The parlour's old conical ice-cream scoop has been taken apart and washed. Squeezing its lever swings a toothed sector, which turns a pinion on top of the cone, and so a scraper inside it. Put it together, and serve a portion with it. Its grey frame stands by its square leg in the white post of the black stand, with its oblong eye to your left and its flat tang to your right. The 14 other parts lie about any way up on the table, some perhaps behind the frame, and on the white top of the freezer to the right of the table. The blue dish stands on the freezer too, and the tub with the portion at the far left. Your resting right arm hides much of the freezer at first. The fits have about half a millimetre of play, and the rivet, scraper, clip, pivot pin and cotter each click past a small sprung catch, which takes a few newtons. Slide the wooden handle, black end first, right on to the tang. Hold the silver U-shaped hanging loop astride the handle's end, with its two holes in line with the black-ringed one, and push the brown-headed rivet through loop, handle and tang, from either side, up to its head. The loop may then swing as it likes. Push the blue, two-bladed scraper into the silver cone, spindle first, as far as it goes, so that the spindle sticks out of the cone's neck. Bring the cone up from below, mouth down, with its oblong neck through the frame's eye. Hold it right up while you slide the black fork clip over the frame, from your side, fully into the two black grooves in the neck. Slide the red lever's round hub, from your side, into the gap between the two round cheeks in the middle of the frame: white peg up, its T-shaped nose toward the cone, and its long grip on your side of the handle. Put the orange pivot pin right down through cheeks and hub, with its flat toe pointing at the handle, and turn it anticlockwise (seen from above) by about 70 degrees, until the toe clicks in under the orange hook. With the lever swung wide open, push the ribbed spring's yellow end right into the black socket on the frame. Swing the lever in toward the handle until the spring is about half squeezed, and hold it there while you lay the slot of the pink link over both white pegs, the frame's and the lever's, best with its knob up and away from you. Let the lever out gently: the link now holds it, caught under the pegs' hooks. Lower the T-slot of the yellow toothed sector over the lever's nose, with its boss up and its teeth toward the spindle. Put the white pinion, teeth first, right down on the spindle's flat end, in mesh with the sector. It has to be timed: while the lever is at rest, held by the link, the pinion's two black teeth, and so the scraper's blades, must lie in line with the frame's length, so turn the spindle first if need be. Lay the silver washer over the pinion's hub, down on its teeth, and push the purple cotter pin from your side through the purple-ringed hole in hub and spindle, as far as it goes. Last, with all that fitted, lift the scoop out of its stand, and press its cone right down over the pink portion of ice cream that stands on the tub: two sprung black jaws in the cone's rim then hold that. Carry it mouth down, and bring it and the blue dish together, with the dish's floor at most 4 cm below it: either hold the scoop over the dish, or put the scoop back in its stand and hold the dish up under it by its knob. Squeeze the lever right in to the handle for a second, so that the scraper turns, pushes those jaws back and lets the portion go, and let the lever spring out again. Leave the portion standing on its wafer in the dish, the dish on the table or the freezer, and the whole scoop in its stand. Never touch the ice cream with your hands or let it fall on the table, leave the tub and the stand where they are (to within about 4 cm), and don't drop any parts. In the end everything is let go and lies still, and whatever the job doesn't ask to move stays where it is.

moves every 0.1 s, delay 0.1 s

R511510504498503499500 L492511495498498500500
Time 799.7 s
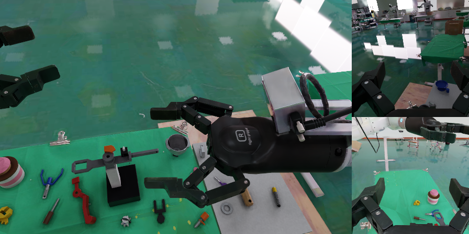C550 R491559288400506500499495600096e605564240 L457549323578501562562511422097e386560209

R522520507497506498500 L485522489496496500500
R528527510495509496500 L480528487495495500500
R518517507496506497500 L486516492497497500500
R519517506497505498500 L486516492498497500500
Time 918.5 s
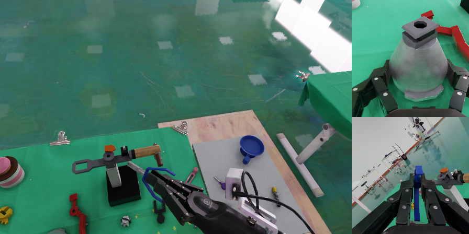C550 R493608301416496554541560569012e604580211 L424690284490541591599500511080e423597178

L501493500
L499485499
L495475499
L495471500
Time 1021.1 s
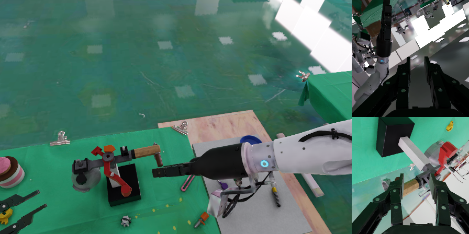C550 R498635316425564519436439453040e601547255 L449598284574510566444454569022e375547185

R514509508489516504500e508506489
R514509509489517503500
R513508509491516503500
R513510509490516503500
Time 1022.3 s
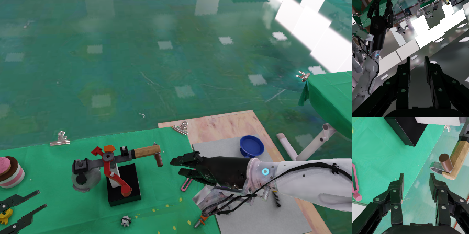C550 R510646327435564540445424533040e605548251 L449598284574510566444454569022e375547185

R506511509490515504500
R505510510491515504500
R505511510490516504500
R504511508490516504500
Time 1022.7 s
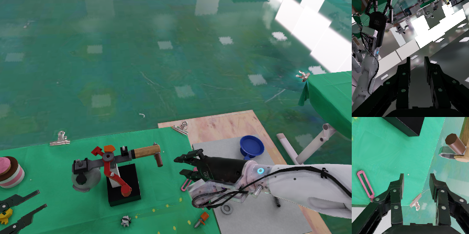C550 R513651330440567545460427556040e603547254 L449598284574510566444454569022e375547185

R505510509491516504500
R505511508491516504500
R505511508490516504500
R504511507490516504500
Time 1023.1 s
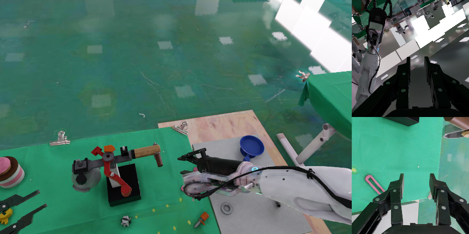C550 R515656334447570548480435573040e599545258 L449598284574510566444454569022e375547185

R505510508491516504500
R505511506491516504500
R505512506491516504500
R506511505491516503500
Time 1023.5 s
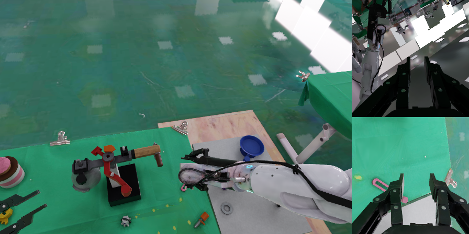C550 R517661336454574550503445584040e593543263 L449598284574510566444454569022e375547185

R506510504492517503500e481493514
R505509504492517503500
R504510503492515502500
R505508502492517503500
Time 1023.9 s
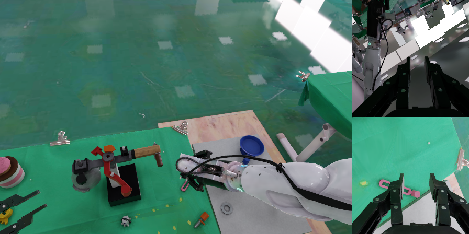C550 R520665337462578550524456586040e587542268 L449598284574510566444454569022e375547185

R506507501492517503500
R506507498492517503500
R507506500492517503500
R506506497492517503500
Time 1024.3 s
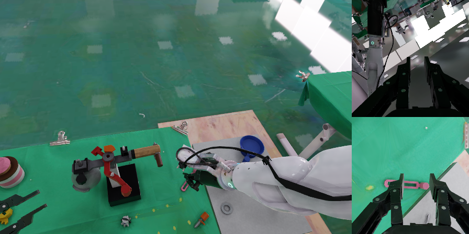C550 R523669337472583549551470581040e579539272 L449598284574510566444454569022e375547185

R506505496493517503500
R506504494493517502500
R507504493492518502500
R506502493493518503500
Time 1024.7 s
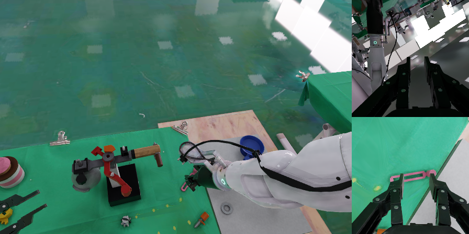C550 R525671335479586546569480570040e573537274 L449598284574510566444454569022e375547185

R506502493493518503500e490495503
R508502491493518502500
R505500492493518503500
R505500492493518502500
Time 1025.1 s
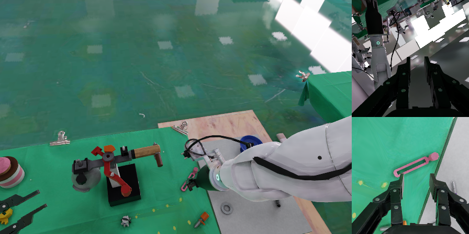C550 R528673331488591540587491548040e568534276 L449598284574510566444454569022e375547185

R507500491494518502500
R506500489494518502500e496498501
R507500488493518502500
R506500489494517503500
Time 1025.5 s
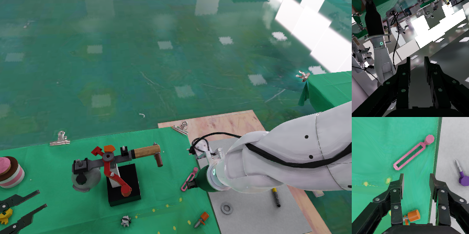C550 R530673327493594534596496528040e564532277 L449598284574510566444454569022e375547185

R505500491495515502500
R505499494496512501500
R502498498498506501500
R501498498498506501500
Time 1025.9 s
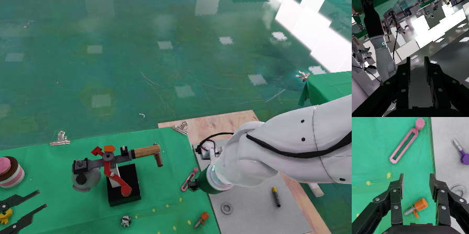C550 R532674322497596527600501507040e563532277 L449598284574510566444454569022e375547185

R504499496497509501500
R505499495497510501500e506505499
R503499495497509501500e506506498
R504500496498506501500
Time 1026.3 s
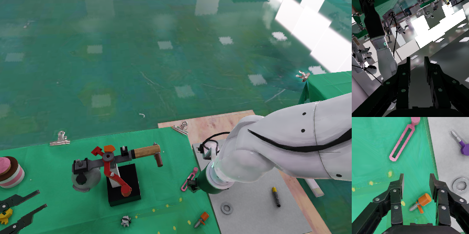C550 R533674321498597524600503497040e564532277 L449598284574510566444454569022e375547185

R504500498
R502500500
R502500500
hold
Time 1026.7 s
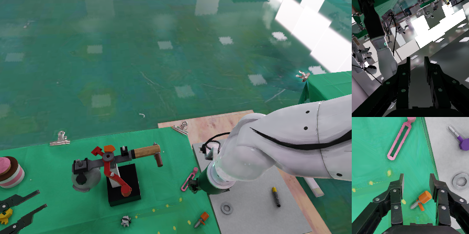C550 R533674320498597522600503492040e565533277 L449598284574510566444454569022e375547185

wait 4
R502500495497507501500
R505500490494515502500
R505500487493519502500
R504500486493519502500
R503500486493518502500
